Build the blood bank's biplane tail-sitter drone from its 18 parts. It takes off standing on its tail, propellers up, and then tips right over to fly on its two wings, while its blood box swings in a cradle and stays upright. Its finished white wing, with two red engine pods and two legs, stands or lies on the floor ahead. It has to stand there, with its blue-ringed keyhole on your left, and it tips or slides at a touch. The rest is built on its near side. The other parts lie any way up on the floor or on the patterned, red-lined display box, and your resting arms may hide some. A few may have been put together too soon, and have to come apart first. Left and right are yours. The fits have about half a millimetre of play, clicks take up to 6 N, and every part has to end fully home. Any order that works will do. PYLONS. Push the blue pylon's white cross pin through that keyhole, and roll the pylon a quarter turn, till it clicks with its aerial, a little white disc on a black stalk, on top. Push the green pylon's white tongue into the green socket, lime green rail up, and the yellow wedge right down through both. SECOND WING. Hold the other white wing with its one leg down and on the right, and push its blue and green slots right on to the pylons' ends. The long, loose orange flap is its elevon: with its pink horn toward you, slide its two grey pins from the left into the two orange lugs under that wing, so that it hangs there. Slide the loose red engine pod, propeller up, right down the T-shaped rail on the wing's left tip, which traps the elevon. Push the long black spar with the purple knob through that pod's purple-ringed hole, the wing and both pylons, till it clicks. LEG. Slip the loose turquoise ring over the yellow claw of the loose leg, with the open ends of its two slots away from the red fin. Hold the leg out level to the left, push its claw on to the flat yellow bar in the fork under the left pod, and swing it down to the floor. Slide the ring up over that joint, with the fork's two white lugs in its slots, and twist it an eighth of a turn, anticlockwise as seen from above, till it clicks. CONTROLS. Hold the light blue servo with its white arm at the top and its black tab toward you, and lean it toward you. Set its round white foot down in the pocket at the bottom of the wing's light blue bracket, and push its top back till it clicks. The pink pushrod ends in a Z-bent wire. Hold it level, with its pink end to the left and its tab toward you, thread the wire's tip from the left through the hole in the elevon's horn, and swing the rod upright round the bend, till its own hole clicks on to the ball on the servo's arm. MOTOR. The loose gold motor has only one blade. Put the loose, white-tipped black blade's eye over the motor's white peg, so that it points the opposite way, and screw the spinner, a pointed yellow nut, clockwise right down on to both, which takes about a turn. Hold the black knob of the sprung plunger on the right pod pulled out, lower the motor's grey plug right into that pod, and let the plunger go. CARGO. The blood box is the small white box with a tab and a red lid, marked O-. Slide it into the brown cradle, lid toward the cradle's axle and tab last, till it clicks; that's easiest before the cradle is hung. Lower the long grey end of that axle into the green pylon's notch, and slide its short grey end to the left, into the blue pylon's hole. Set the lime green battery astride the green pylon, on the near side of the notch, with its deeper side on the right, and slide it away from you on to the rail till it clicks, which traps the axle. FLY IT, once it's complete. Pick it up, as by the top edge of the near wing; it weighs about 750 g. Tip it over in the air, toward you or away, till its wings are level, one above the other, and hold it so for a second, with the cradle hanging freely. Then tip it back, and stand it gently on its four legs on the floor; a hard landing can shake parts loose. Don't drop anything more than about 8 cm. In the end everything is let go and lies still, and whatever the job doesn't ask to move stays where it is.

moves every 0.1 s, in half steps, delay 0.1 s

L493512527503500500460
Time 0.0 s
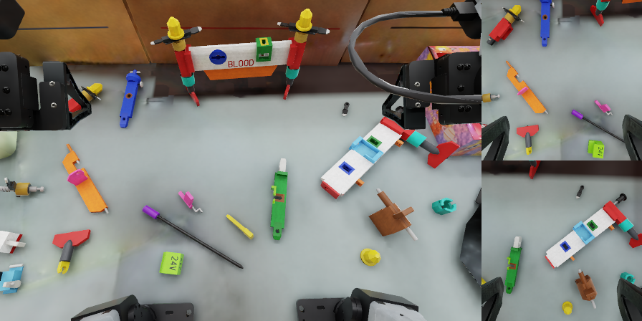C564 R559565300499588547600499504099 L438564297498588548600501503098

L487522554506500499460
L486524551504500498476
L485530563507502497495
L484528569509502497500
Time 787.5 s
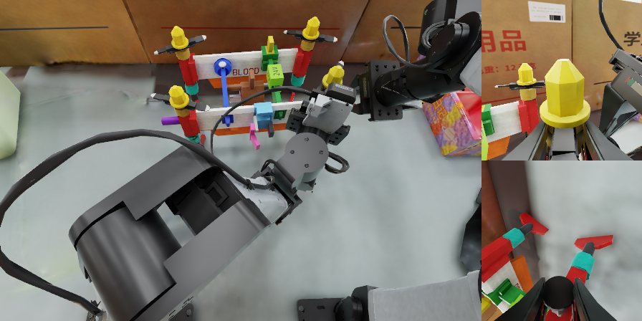C564 R557602332471586543507546412025 L542588330537483591593501463028

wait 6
R504500501
R509500501
R512500501
R513500502
R518500503 L500496500
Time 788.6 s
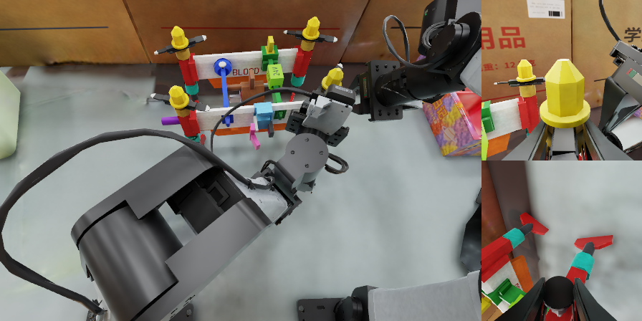C564 R558602332471586543507546412025 L543589330537485592593502463028

R519500504 L500496500
R517500504 L500496500
R511498505 L500494500
R508498506 L500496500
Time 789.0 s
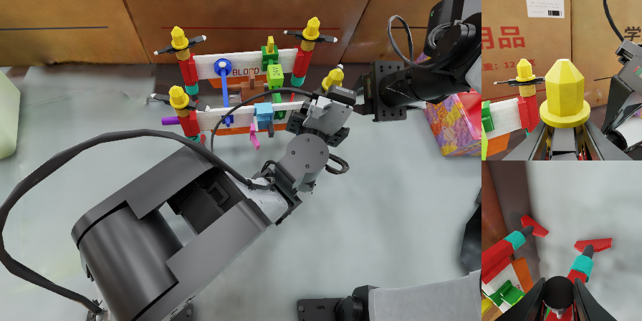C564 R559602332471585543507547412025 L543589329537485592593503463028

R508498506 L500494500
R510498507 L500496500
R510498507 L501494498
R508498506 L500494500
R507498505 L500494500
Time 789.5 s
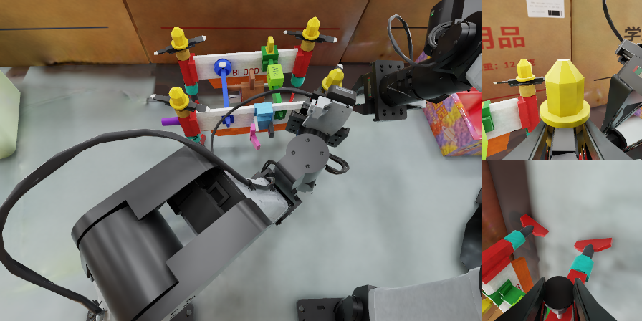C564 R559602332470585542508547412025 L543589329537485592593503463028

R505498503 L500494500
R506498502 L501496498
R506498502 L500496500
R506498502 L500496500
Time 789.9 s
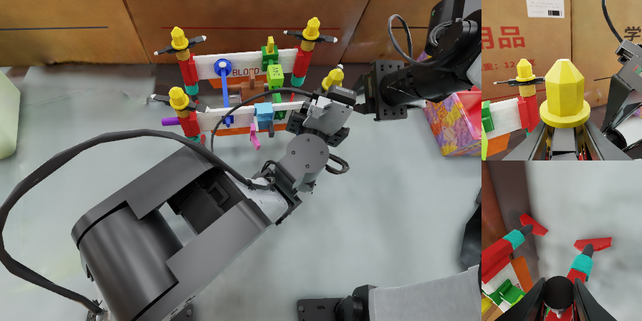C564 R559602332469585542508546412025 L543589329537485592593503463028

R506498502 L500496500
R506500502 L500496500
R505500503 L500496500
R505498503 L500496500
R505498503 L500496500
R505498503 L500496500
R503500502 L500496500
R503500502
R503500502 L499498502
R503500502 L499500502
R503500502 L500502500
R503500502 L501506498
R503500502 L500508500
R503500502 L498510499
R503500502 L499512502
R503500502 L499514502
R503500502 L499516502
R503500502 L502520501
L500522500
L500526500
L502526501
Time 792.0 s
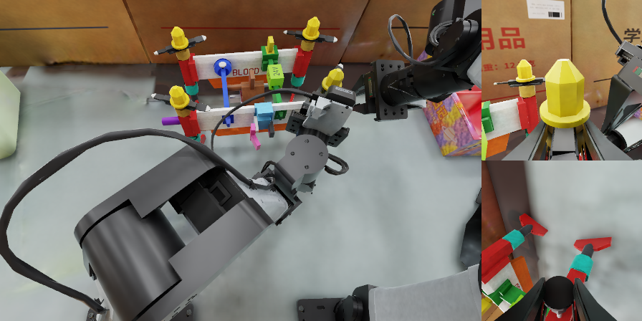C564 R559602332469585542508546412025 L543589329537484591593502463028

L502526501
L502526501
L502526501
L502524501
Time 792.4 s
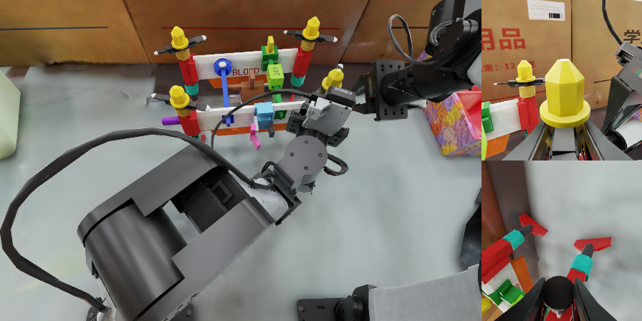C564 R559602332469585542508546412025 L543589329537483591593502463028

L502524501
L502518501
L502518501
L502518501497502505490
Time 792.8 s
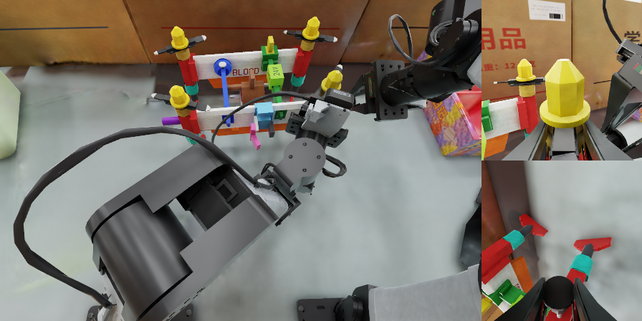C564 R559602332469586542508546412025 L543590329537482591593501463028

L502518501497502505490
L502518501495502507490
L502518501495500507490
L499514502497500505490
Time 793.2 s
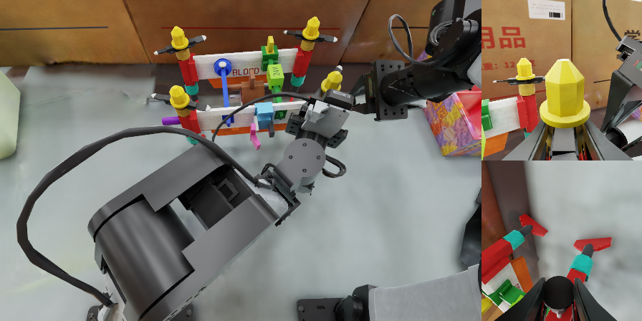C564 R559602332469586542508546412025 L543591329537483591593502463028

hold
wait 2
L498502499499500502520
L498502499499500502520
L497502500499500502518
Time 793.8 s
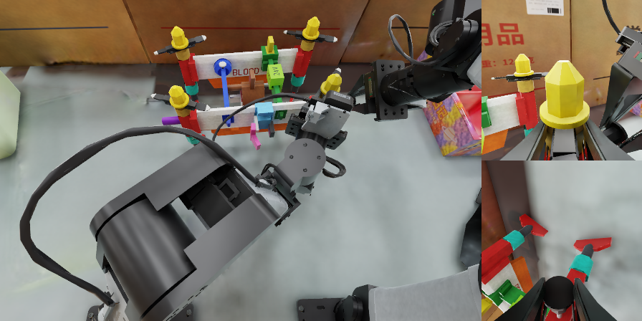C564 R559602332469586542508546412025 L544592329538483591592502461037

L489502505
L491504506
L491504506
L491502506
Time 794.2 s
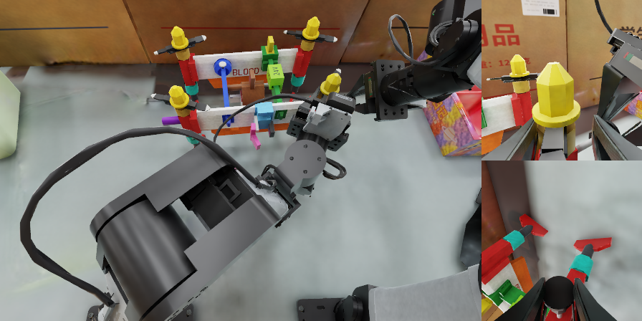C564 R559602332469586542508546412025 L544592329540483590592503460046

L491502506
L491502506
L494502505
L494502505
L494502505
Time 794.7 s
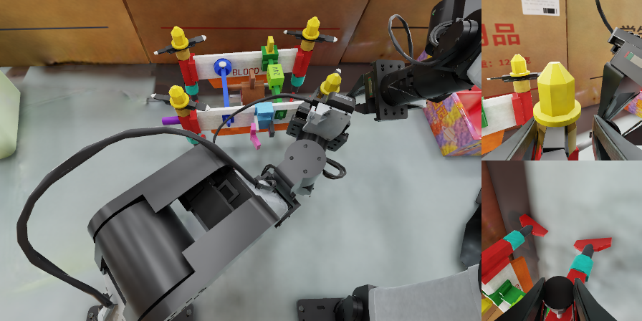C564 R560602332469585542508546412025 L544592329539484591592503461046

L494502505
L495502504
L495502504
L495502504
L495502504
L495502504
L498502503
L498502503
L498502503
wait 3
R496500499
R491500499
R487500498
R484500499
R484500499500498500526
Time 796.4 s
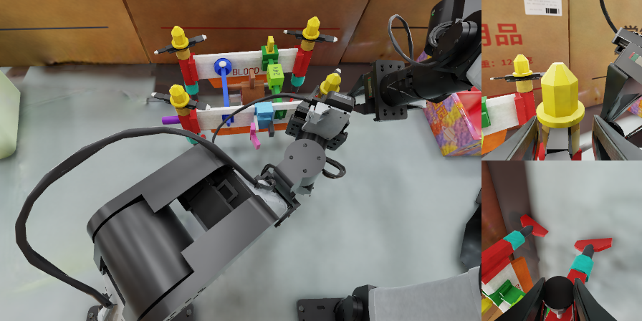C564 R559602332470585542507546412025 L543592329538484591592503462046

R486500500499498502526
R483500496498496503521
R464500482492492511500 L514500490
R451502476489488519500 L516500487
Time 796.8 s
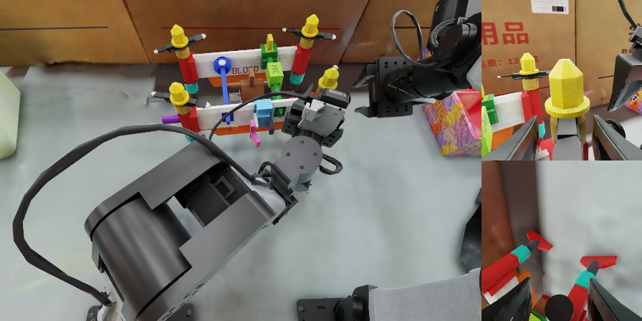C564 R564601335480586548508550414049 L541592331536484592593503464046

R445502474488486521500 L516500487
R449502472488488521500 L515500489
R454502475489488519500 L515500489
R460500480491490516500 L515500489
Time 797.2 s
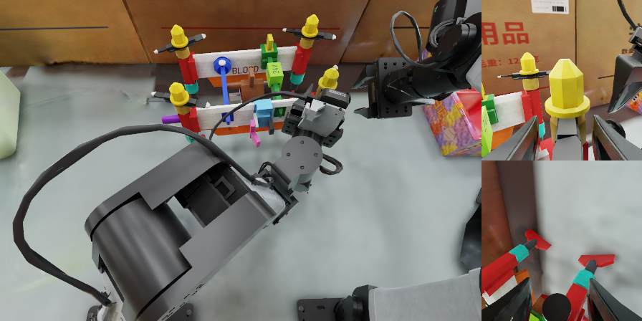C564 R563602334478586546508548413049 L541592331536484592593503464047

R471498485494494513500 L514500490
R483496493497496508500 L512500494
R491494499 L509500494
R499494502 L509498494
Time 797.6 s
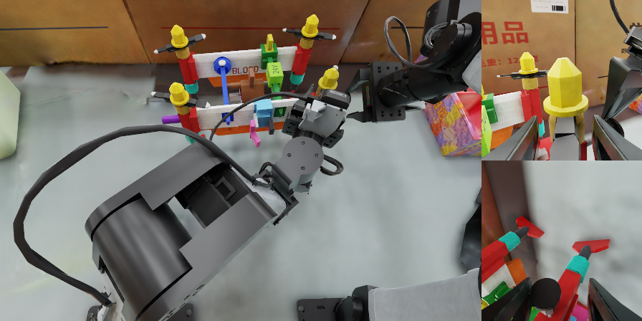C564 R559602331471586542508545411049 L541592330536485592593503464047

R502494504 L508498496
R502496504 L505498496
R504496505 L504496498
R504496505 L503496500
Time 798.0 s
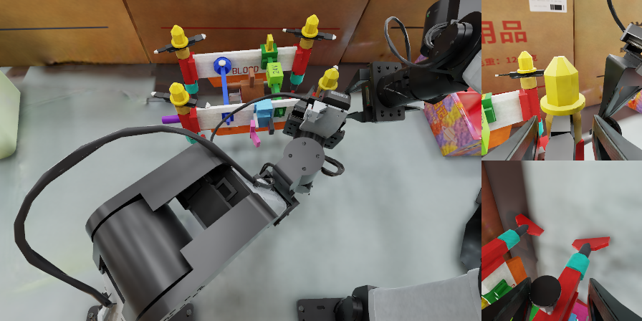C564 R559602331471586541508545411049 L542593330536485592593503464047

R502496504 L503496500
R502498504 L501496498
L500496500
L500496500
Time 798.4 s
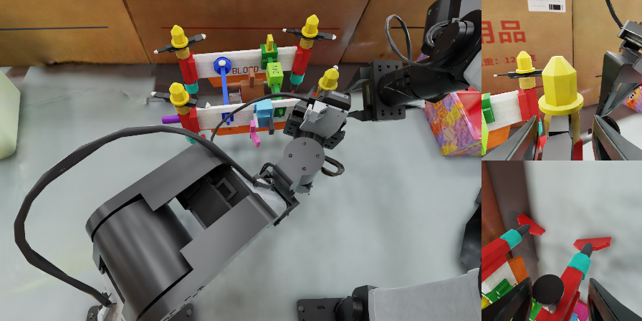C564 R559602332471586542508546411049 L542593330537485592593503463047

L500496500
L500496500
L497496500
R506486502 L493500485
R508472503500500500500 L487502469500500500500
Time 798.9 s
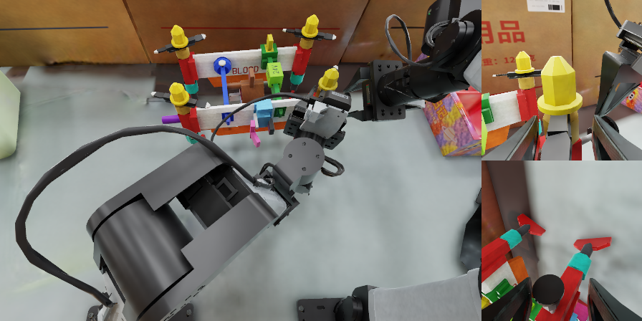C564 R559601332471586542508546412049 L542593330537485592593503463047

R517454490498502503500 L478504448
R521448473494504505500 L470498435
R519464462490512518500 L463484435502496501500
R516474460491520528500 L462466439504494501500
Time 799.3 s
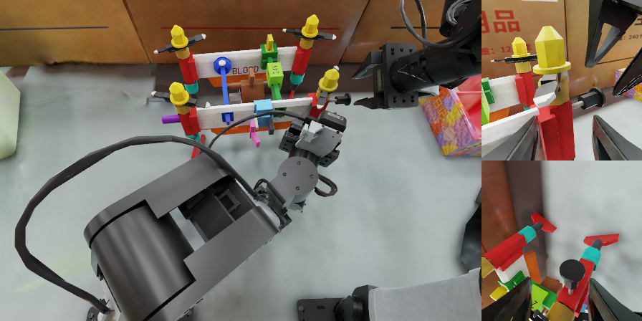C564 R561593333471585545506548413049 L541600322541491591591506460047

R510478461492524536500 L466440454507494505500
R508472464494528540500 L467432467506494512500
R508474464495530543500 L470440477505494521500
R511478464495530545500 L470458479499496529500
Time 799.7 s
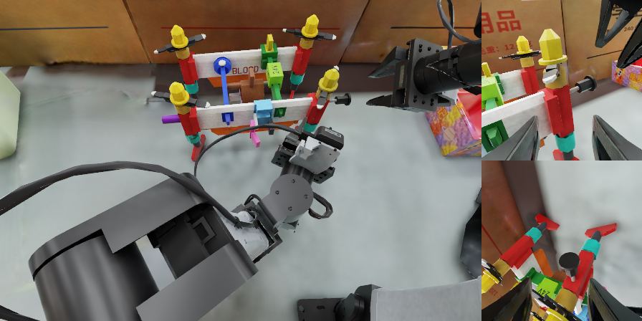C564 R565589329466581547489547412049 L537597314541494591591511459047

R512484462494530547500 L474474482495498535500
R514484463496530548500 L471482482493498539500
R516484463496530548500 L471484485493500539500
R519482462498528548500 L470488487491502540500
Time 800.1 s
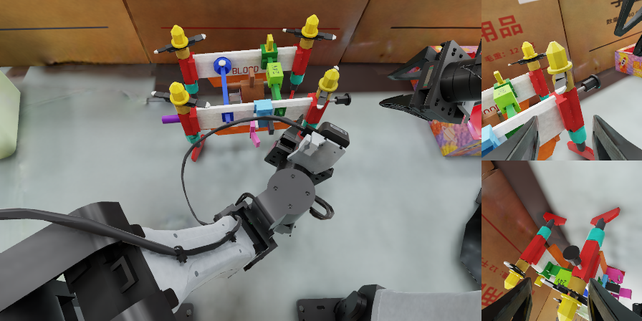C564 R571587325460575553465541416049 L533593311541503591588523459047

R523482460501528547500 L468490490490502542500
R526484459501526547500 L466488489489504541500
R529484459503526548500 L465484495490504539493
R530484460504526549500 L467476499489506536493
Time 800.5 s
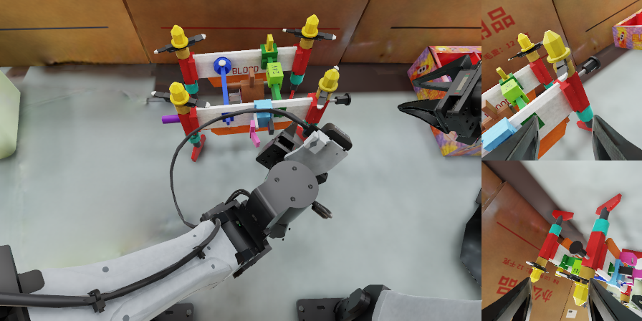C564 R578585320456566561445533424049 L530593309542518589581537455045

R522486462503522544500 L468472500490506535500
R516486467504516539500 L467470502489506534500
R499488477504508529500 L463472501487508532500
R489492485501504523500 L461470504486508534500
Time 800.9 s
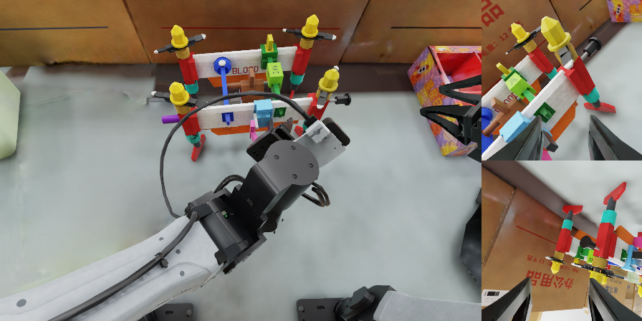C564 R585583316455558568431525432049 L526593308541532586572547448040

R482498487500500517500 L459470503485508531500
R484500489500500514500 L462470503485510531500
R484502489500500514500 L460472501484512530500
R485502487498500513500 L460472501484512530500
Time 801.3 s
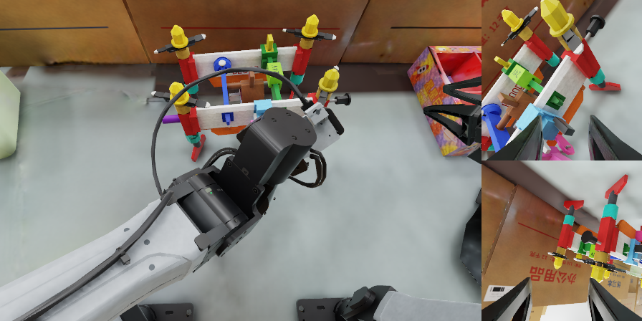C564 R585583315453555569429523433049 L520592310537547580562552441040

R490500490499500509500 L460470501483514527500
R495496494 L461470500482514526500
R496498495 L462474503480516525500
L464480502477516526500
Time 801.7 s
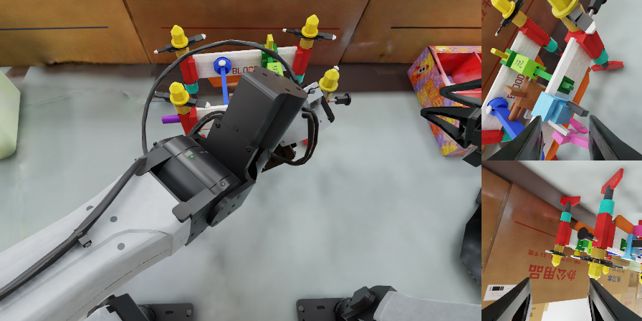C564 R584583314451553569429520433049 L515589312534560572552553432040

L463490504476518524500
L464492502476518524500
L464490502474518523500
L466488503473518521500
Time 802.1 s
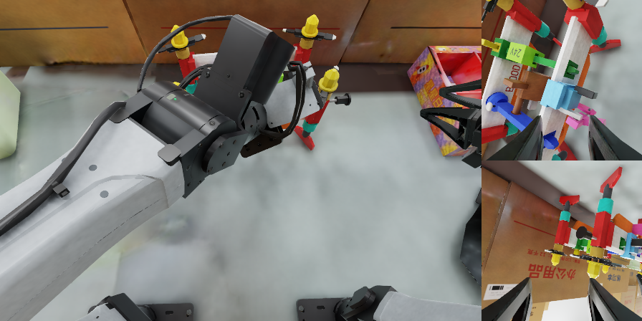C564 R583583314450553569428520433049 L510589314530573561541548422040

L466490503473520518500
L463492504471520517500
L466494503470520515500
L469494503469520513500
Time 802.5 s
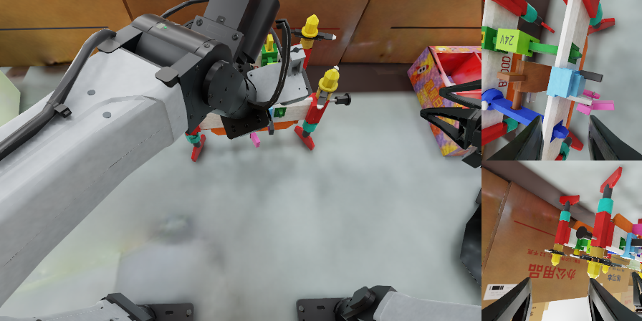C564 R583583314450553569428520433049 L505589317526584547532538413040

L472496502469520510500
L470498501467520509500
L473498501467520506500
L474500499468520504500
